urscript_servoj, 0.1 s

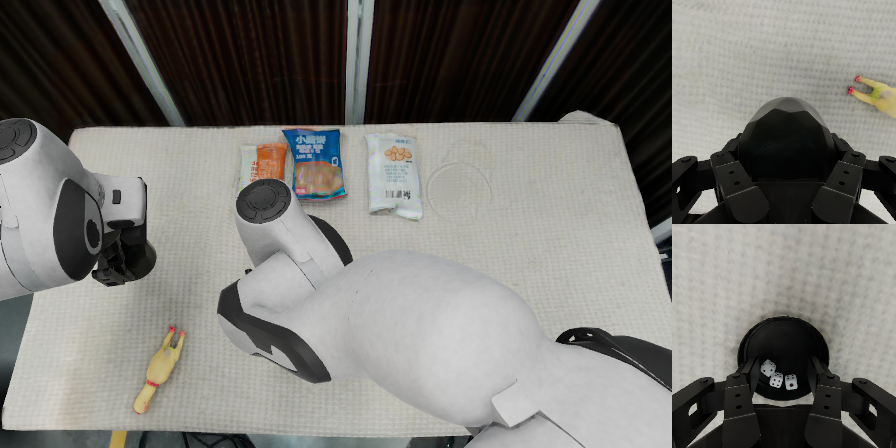R joints 31 34 8 -114 -8 144 -16, 456 134 31, -3 -3 -100, 29 -96 2, 43. L joints -27 4 44 -142 -5 144 51, 449 395 138, -1 0 -100, -97 -26 1, 68. Camera 216 33 883, 40 3 -92, 11 -99 1
servoj([0.5447, 0.5895, 0.1473, -1.9869, -0.1428, 2.5205, -0.2807]) # right
rq_move(125) # right
servoj([-0.4678, 0.0663, 0.7731, -2.4812, -0.0789, 2.5220, 0.8929]) # left
rq_move(52) # left

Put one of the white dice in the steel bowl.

servoj([0.4999, 0.6008, 0.1895, -1.9851, -0.1780, 2.5436, -0.4626]) # right
rq_move(96) # left
